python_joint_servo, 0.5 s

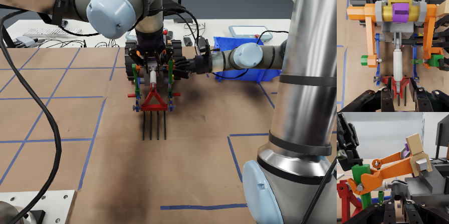R joints 84 -61 115 -110 -10 -122, 532 -31 148, 0 99 -14, 100 -1 -2, 14. L joints -118 -96 -111 -49 96 -27, 441 16 208, 27 -2 -96, 1 -100 3, 33. Camera -127 -1 562, 71 -5 -70, -5 -100 1
right.servo_j([1.467, -1.069, 2.011, -1.929, -0.181, -2.137])
right.gripper.move(0.014)
left.servo_j([-2.062, -1.675, -1.932, -0.860, 1.681, -0.480])
left.gripper.move(0.033)

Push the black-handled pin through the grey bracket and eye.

right.servo_j([1.467, -1.070, 2.013, -1.932, -0.181, -2.138])
right.gripper.move(0.029)
left.servo_j([-2.062, -1.676, -1.932, -0.860, 1.681, -0.480])
